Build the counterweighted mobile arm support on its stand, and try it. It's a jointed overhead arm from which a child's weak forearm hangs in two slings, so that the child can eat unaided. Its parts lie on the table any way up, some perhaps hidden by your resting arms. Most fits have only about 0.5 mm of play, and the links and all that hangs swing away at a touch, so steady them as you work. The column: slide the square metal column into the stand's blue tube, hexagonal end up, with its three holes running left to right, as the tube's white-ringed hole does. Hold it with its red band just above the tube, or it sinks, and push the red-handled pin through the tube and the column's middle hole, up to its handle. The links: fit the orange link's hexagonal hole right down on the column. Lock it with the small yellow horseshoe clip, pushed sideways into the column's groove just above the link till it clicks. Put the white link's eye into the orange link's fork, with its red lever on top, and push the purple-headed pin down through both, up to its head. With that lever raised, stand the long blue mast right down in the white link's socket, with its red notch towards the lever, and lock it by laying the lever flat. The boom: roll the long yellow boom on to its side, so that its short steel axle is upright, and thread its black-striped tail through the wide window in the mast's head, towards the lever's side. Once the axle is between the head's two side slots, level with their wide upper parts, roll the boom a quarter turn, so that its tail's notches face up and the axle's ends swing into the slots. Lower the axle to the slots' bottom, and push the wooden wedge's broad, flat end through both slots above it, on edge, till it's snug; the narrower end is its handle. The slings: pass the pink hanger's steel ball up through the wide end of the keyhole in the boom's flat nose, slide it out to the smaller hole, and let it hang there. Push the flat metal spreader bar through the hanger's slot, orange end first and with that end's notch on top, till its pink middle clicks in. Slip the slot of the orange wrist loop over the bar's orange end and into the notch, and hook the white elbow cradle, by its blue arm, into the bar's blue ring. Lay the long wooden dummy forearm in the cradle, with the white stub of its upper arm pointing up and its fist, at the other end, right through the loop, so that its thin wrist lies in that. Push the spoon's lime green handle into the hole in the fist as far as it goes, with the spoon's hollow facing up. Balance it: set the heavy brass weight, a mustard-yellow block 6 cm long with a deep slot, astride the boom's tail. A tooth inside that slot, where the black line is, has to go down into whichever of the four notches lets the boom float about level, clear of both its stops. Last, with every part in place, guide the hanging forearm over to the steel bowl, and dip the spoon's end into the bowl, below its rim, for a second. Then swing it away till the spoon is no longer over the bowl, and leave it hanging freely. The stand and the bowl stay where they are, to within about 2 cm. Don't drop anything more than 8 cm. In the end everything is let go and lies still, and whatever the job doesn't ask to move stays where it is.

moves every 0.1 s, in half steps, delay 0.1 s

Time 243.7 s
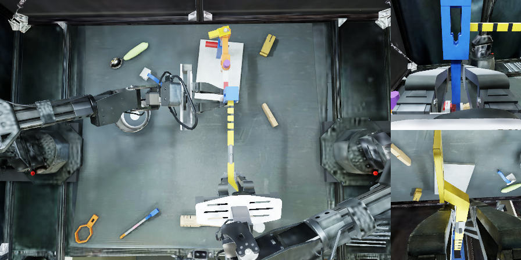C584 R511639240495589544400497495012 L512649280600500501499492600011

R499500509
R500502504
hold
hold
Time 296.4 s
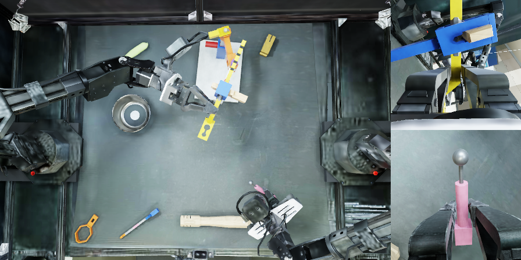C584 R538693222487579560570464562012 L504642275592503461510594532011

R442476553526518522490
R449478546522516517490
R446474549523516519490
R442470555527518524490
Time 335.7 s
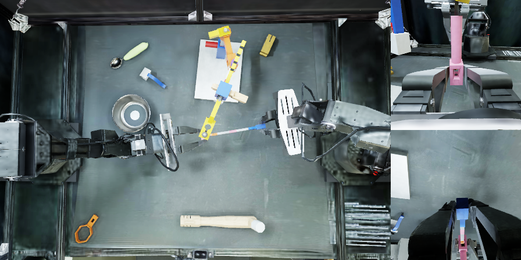C584 R532673268464593497515503401012 L499675259599499517483500599015

R499496498
hold
hold
hold
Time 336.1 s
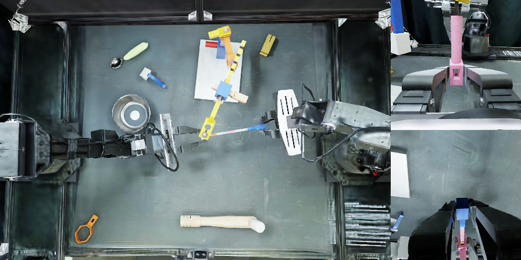C584 R532673268464593497515503401012 L499675259599499517483500599015

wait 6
R496500500
R491500499
R488500498
R484504498
R482502498
R479502495
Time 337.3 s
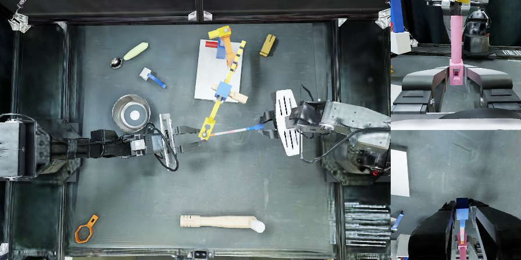C584 R531673268465594497515503401012 L499675259599500517483500599015

R483502496
R482500498
R482500498
R484500498
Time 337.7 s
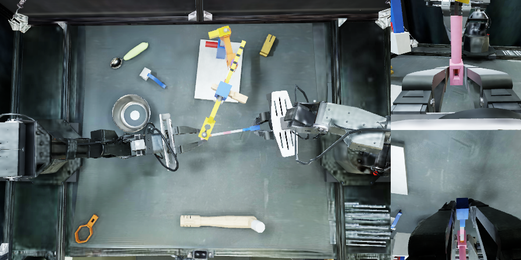C584 R528673267465594497515503401012 L499675259599500517483500599015

R487500499
R491500499
R493500498
R495500498
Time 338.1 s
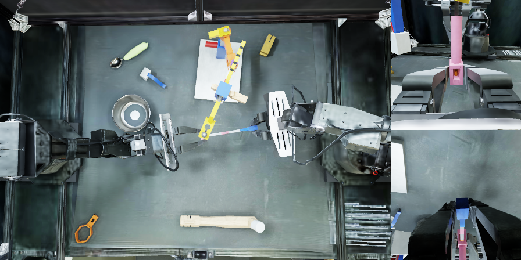C584 R527673267465594497515503401012 L499675259599500517483500599015

R496500500
R496500500
R496500500
R496500500
R496500500
R496500500
R496500500
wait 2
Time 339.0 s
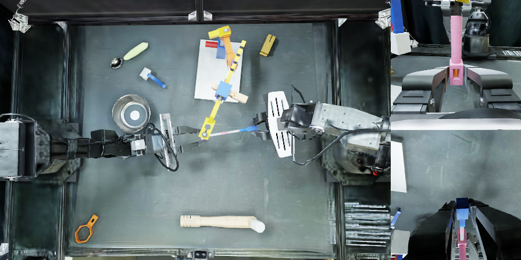C584 R526673267465593497515503401012 L499675259599500517483500599015

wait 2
R489502500
R480502499
R474500495
R472500494
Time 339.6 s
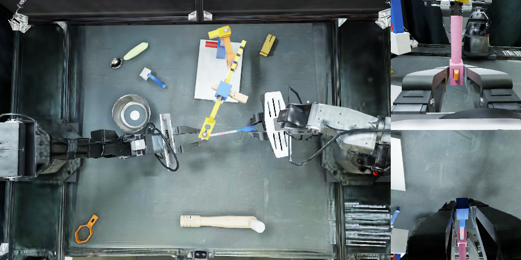C584 R524673267465593497515503401012 L499675259599500517483500599015

R473500496
R471500497
R471500497
R475500497
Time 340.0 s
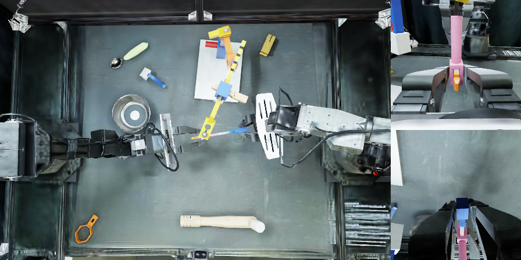C584 R519673266465594497515503401012 L499675259599500517483500599015

R481500497
R484500498
R485500500
R488500498
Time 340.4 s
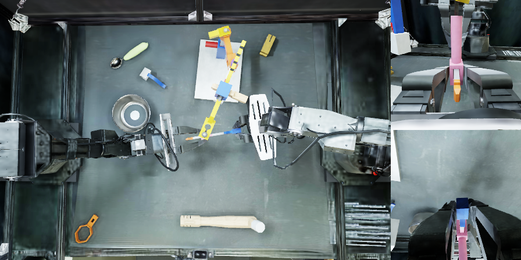C584 R516673265465594497515503401012 L499675259599500517483500599015

R488498498
R491500499
R492500501
R496500500
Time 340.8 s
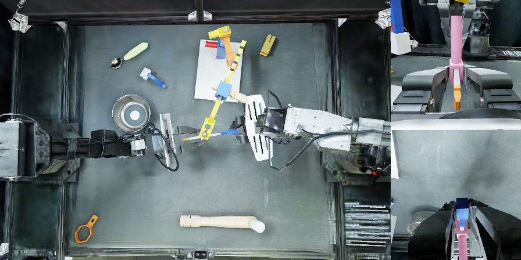C584 R514673265465593497515503401012 L499675259599500517483500599015

hold
hold
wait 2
L500500500500500500526
L500500500500500500526
